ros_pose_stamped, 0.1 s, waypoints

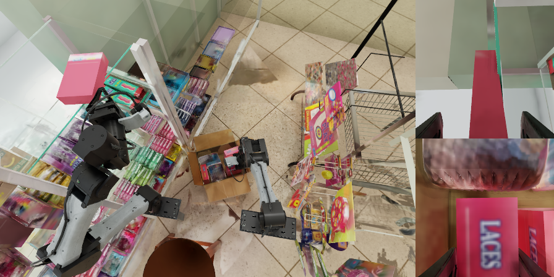R 347 -75 150, -19 38 -91, 90 43 -1, 44. L 211 279 1032, 89 45 0, -1 0 -100, 62. Camera -72 -74 1496, 40 13 -91, 16 -98 -7
right_pose: {position: {x: 0.3474, y: -0.0754, z: 0.1504}, orientation: {x: -0.522, y: -0.825, z: -0.110, w: 0.187}}
right_gripper: {position: 0.0438}
left_pose: {position: {x: 0.2106, y: 0.2787, z: 1.0320}, orientation: {x: -0.603, y: 0.373, z: -0.367, w: 0.602}}
left_gripper: {position: 0.0618}

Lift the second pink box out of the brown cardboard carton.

right_pose: {position: {x: 0.3525, y: -0.0749, z: 0.1654}, orientation: {x: -0.521, y: -0.825, z: -0.111, w: 0.187}}
right_gripper: {position: 0.0268}
left_pose: {position: {x: 0.2108, y: 0.2789, z: 1.0319}, orientation: {x: -0.604, y: 0.371, z: -0.364, w: 0.604}}
left_gripper: {position: 0.0623}
